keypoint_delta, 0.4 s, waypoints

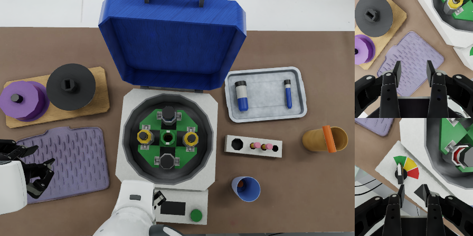R -75 647 -141, 0 100 0, 77 0 63, 36. L -281 495 -7, 3 97 23, 77 13 -63, 42. Camera 851, 2 99 16, 100 -2 0

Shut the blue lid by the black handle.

R555478512459500469538500534 L540476520493497527505481536
